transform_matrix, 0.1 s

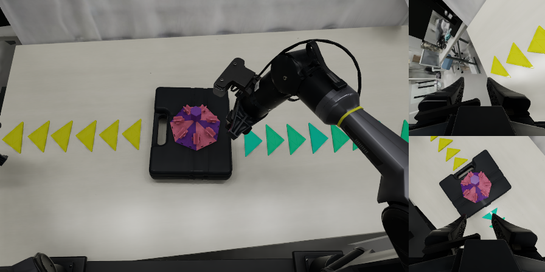R 318 -105 203, 17 26 -95, 82 -58 -1, 54. L 322 504 128, 67 37 -64, -27 -68 -68, 48. Camera -4 2 762, 44 -5 -90, -3 -100 4
right matrix: 0.551 0.816 0.172 0.318 0.774 -0.578 0.259 -0.105 0.311 -0.009 -0.950 0.203; gripper: 0.054
left matrix: 0.688 -0.272 0.673 0.322 -0.630 -0.684 0.367 0.504 0.360 -0.677 -0.642 0.128; gripper: 0.048

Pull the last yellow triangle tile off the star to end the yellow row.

right matrix: 0.554 0.815 0.169 0.315 0.774 -0.579 0.256 -0.107 0.307 -0.011 -0.952 0.206; gripper: 0.055
left matrix: 0.808 0.014 0.589 0.288 -0.202 -0.933 0.299 0.445 0.553 -0.361 -0.751 0.132; gripper: 0.050
